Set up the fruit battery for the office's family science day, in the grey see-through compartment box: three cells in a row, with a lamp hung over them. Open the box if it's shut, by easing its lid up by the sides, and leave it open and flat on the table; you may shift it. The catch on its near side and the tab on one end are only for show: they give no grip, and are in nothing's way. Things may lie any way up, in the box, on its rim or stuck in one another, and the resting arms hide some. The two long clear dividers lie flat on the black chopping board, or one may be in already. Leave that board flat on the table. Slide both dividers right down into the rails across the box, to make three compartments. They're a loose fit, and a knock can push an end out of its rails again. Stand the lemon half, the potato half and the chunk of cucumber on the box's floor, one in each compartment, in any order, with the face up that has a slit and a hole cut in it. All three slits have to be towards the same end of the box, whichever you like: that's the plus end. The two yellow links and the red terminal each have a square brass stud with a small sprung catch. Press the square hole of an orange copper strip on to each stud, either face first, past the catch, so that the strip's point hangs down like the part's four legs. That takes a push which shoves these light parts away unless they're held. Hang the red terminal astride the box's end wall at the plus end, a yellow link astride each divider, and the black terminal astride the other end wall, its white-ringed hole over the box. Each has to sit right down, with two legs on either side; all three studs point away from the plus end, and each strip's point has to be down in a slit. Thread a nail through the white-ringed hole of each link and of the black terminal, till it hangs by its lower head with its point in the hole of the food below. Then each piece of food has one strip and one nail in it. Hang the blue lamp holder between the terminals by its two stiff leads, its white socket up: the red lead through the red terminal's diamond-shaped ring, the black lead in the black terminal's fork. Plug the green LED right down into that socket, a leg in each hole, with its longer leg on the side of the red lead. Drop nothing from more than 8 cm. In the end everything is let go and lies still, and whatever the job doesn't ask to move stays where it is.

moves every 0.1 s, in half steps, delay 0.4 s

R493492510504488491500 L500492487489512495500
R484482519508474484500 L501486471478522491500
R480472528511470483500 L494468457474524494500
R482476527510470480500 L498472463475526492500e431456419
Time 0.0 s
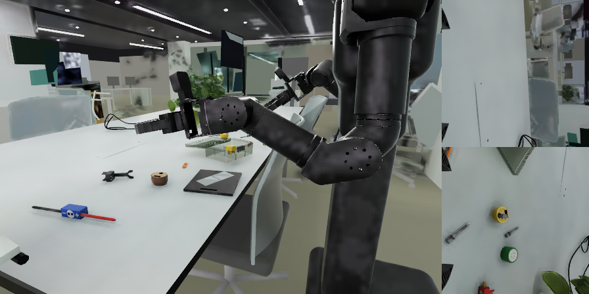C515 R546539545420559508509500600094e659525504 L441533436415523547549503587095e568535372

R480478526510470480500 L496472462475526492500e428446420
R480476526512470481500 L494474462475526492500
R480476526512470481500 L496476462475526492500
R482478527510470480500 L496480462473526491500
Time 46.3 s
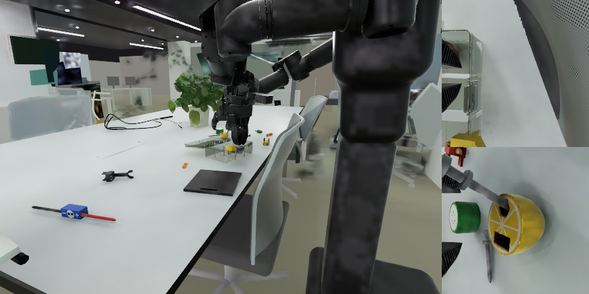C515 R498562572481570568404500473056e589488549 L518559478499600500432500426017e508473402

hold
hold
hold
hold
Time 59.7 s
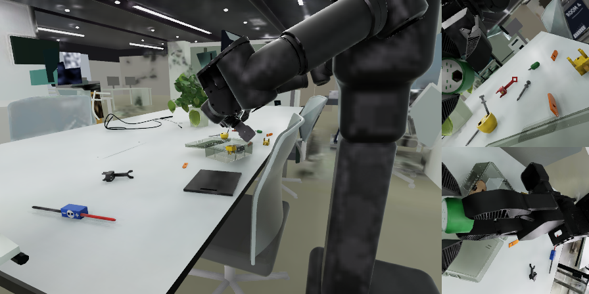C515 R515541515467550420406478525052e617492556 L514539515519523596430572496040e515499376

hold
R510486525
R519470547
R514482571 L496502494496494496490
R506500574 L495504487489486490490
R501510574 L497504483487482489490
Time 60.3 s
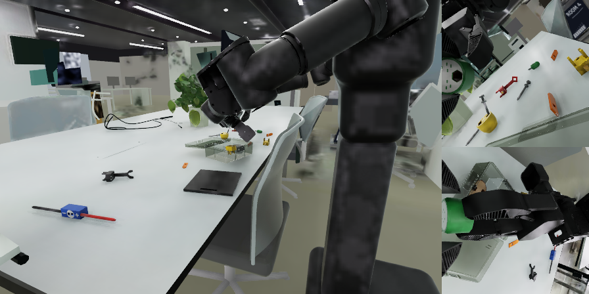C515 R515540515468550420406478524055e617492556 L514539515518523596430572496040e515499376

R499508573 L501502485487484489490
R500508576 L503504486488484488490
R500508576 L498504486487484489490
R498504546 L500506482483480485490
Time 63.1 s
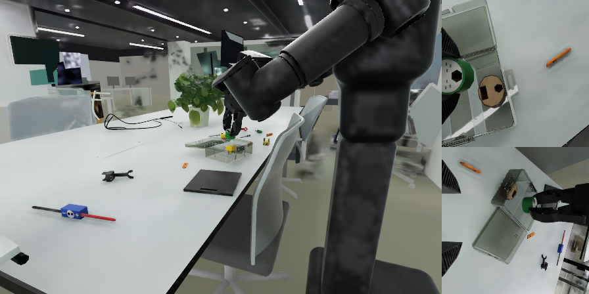C515 R518540543467550420406478525055e609493554 L508550485485596525549529418040e519505387

R503502504 L495502493493492496490
L496504494494494495490
L498504490490488493490e484464514
L496502489488486492490e481456520
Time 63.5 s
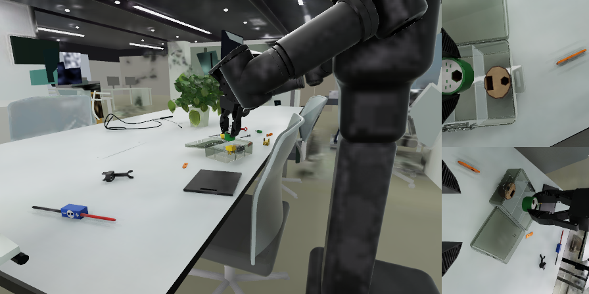C515 R518539543467550420406477525055e609493555 L508551481492599510565513425040e516499394

L492498489489488495490
L495502493495492497490
hold
hold
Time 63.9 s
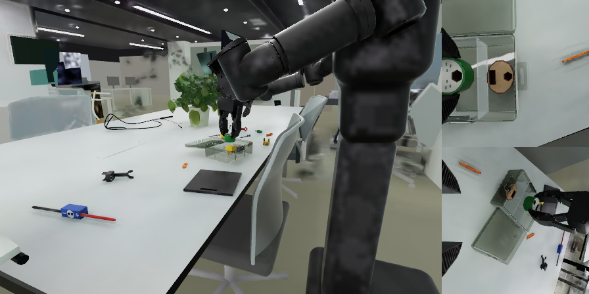C515 R518540543467550420406478525055e609492555 L508552480498600504571504429040e514496397

hold
hold
L500514500496502503490
L498526499496502504490
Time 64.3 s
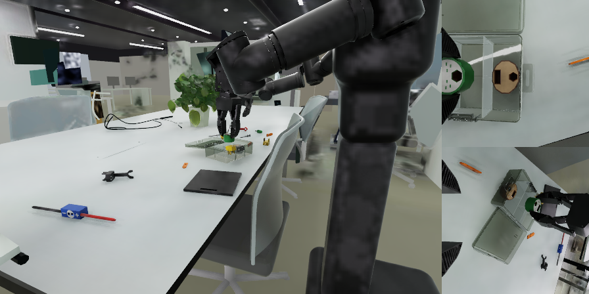C515 R518540543467550420406478525055e609492555 L507552478499600500574501432040e514493398

L501538498
L501540498e498492504
L501528498e494482504
L495516497
L498520499
L503522499
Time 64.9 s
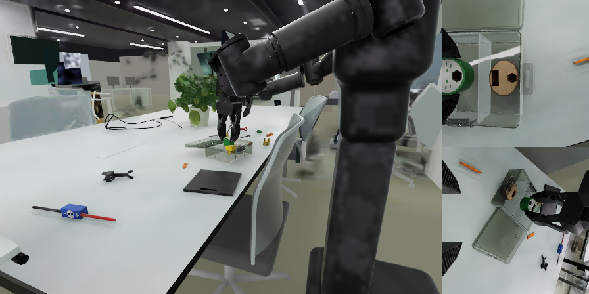C515 R518539543467550420406478525055e609492555 L507558478498600499573501432040e514494399

L503518499e498496504
L500514500e496492503
L498512499
L500514500
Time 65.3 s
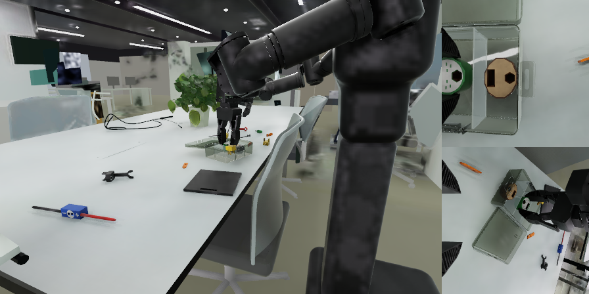C515 R518539543467550420406478525055e609492555 L507562478497600498573501432040e514493400

L501516498
L501510498
L500506500
L500502500
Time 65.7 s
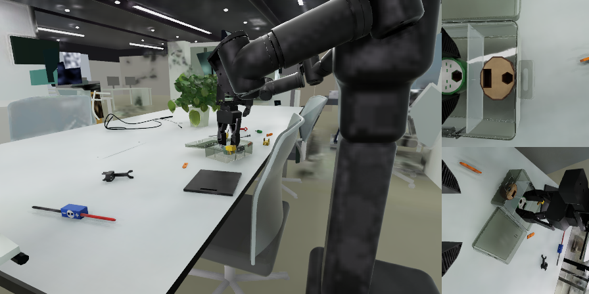C515 R518539543467550420406478525055e609492555 L507565478497600498573501432040e514493400

hold
hold
L503502499498500499516
L503502499498500499516
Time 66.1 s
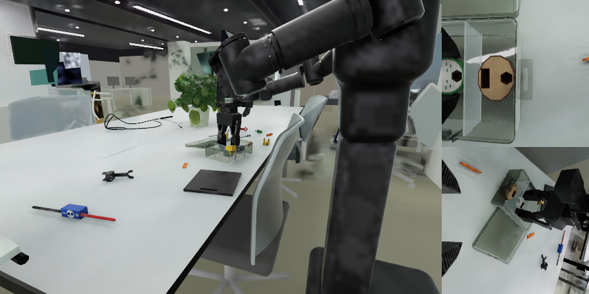C515 R518539543467550420406478525055e609492555 L507566478497600498573501432040e514493400

L503502499500500500513
L498500499500500500505
hold
hold
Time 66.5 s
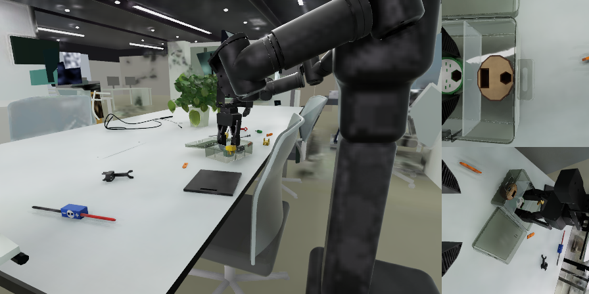C515 R518539543467550420406478525055e609492555 L507567478497600498573501432046e514493400

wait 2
L500478500
L502456501
L501442503
L501442503
L499466502
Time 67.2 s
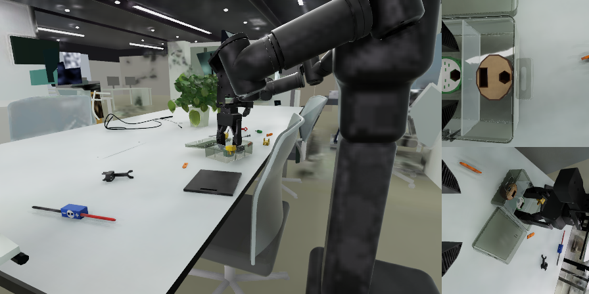C515 R518539543467550420406478525055e609492555 L507567478497600498573501432055e514493400

L499488502e494482499
Le496488500
hold
hold
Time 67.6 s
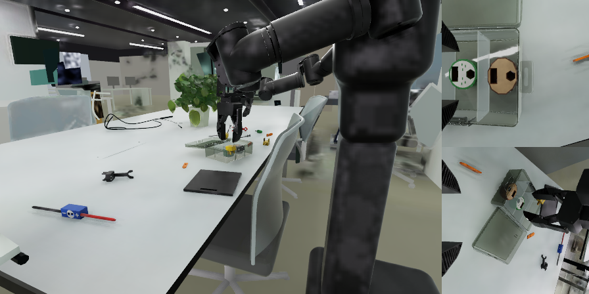C515 R518539543467550420406478525055e609492555 L507556479497600498573500432055e512488401

hold
hold
hold
R496504471511492501485 L477490484501488498475
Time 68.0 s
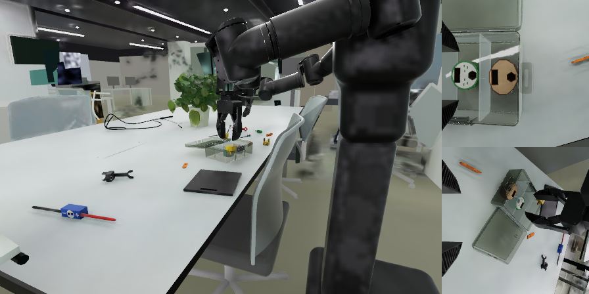C515 R518539543467550420406478525055e609492555 L507555479497600498573500432055e511486401

R493508441520482501485 L453478468501476498475
R494504444515482501488 L457478474502480501481
R495506446515484501495 L458486477502480501493
R494510439520482501500 L449492468501474498500e490484479
R495502446514484503500 L456494472501478498500e491484482
R493504445514484503500 L451496473501478503500
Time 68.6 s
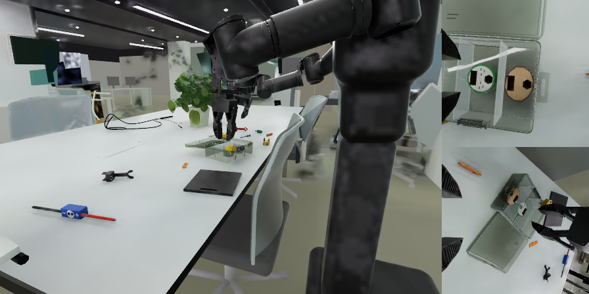C515 R517541537472557422404476516044e610491556 L502553475498600498579500439034e510485398

R493510437520480501500 L449502468502474501500
R494504444514482503500 L454504471501478498500
R494504444514484503500 L458508472501478498500
R493510437521482502500 L449514468501474498500
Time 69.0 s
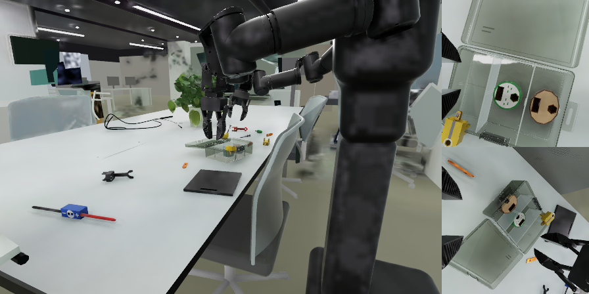C515 R516542526480566427404474503041e609489556 L493551469498600498588501452031e509482394

R493502441515482501500e478512489 L459512471501478498500
R493502443515484501500e476516486 L460518473501478498500
R491508437519482503500 L454526471503474499500
R495502442513482502500 L461524474500478500500
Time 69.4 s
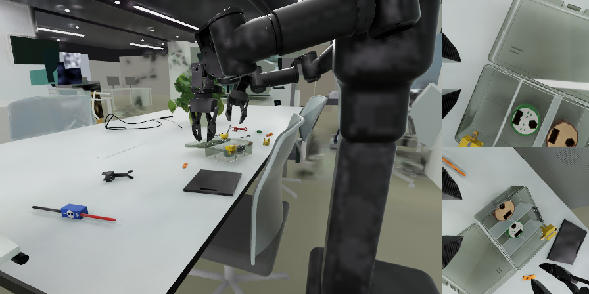C515 R515544515488575435404474487041e606489556 L484553463499600499594501467030e509483391

R495504446515484501500 L469534478501478498500
R493510438521482502500 L468548480503474499500
R496504440514482503500 L477544480501478498500
R496504445515484501500 L495522493499492497500
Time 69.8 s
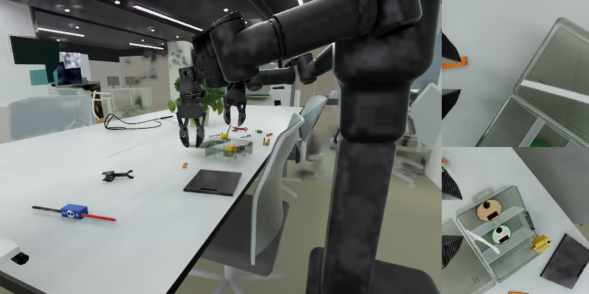C515 R514546505494582443407475474041e601491553 L475556458499600500598501482030e509486390

R492510440520482501500 L501504503
R493504441514482503500
R495506446515484501500
R494508439520482501500
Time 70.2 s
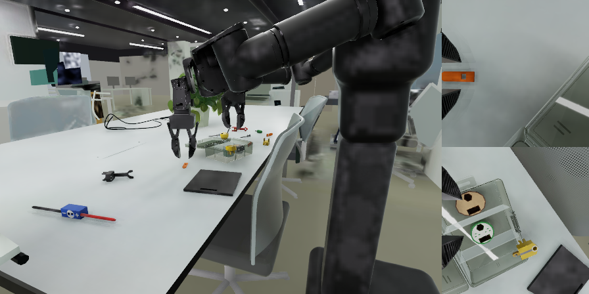C515 R513547493500589454411479459041e593491549 L469564453499600500600501498030e511490390

R497504443515482501500
R495506451515484501500
R491508451517484502500
R495506446515484501500
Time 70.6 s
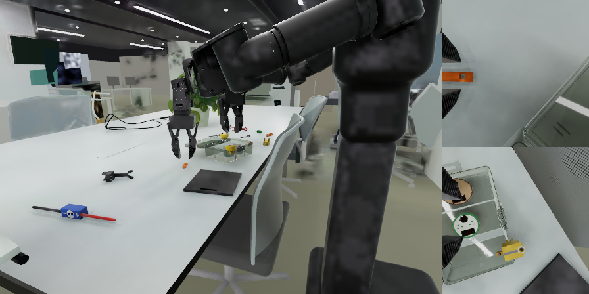C515 R511549482504594466417484447041e584492544 L469564453500600500600500498030e511491391

R495504473509492500500e471478481
R495504478507494499500e473474487
R494504481511494501500
R497504474509492500500
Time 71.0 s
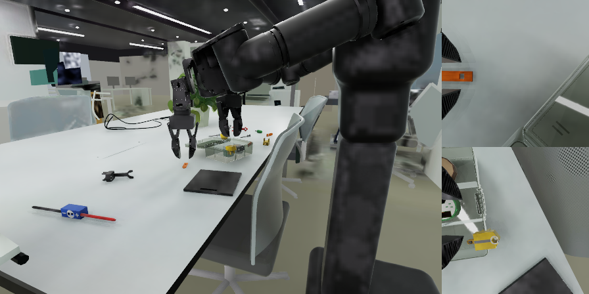C515 R510550470507597478424490435041e575491537 L469564453500600500600500498030e511491391

R498504481506494501500
R496502485506496501500
R498502486504496500500e480476490
R497502487504496500500e482472491
